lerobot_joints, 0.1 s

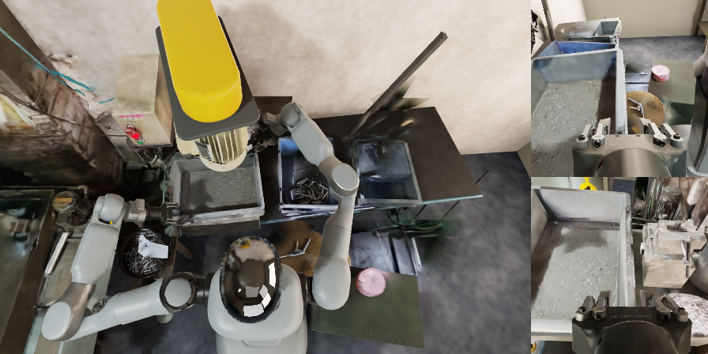R joints 28 78 -64 42 48 -14 -76, 633 59 149, -7 67 -74, 99 13 3, 44. L joints 147 -19 -114 -113 -48 9 79, 305 286 149, 16 -77 -62, -99 -14 -9, 44. Camera -91 -33 1233, 47 1 -88, 0 -100 0
{"right_j1.pos": 27.8, "right_j2.pos": 77.6, "right_j3.pos": -64.0, "right_j4.pos": 42.0, "right_j5.pos": 47.6, "right_j6.pos": -14.2, "right_j7.pos": -76.1, "right_grip.pos": 43, "left_j1.pos": 147.2, "left_j2.pos": -19.2, "left_j3.pos": -113.5, "left_j4.pos": -112.9, "left_j5.pos": -48.2, "left_j6.pos": 8.8, "left_j7.pos": 78.9, "left_grip.pos": 43}

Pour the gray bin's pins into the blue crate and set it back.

{"right_j1.pos": 28.4, "right_j2.pos": 76.5, "right_j3.pos": -64.1, "right_j4.pos": 43.1, "right_j5.pos": 47.6, "right_j6.pos": -14.5, "right_j7.pos": -76.5, "right_grip.pos": 44, "left_j1.pos": 147.6, "left_j2.pos": -19.3, "left_j3.pos": -113.7, "left_j4.pos": -113.3, "left_j5.pos": -48.5, "left_j6.pos": 8.8, "left_j7.pos": 79.0, "left_grip.pos": 43}
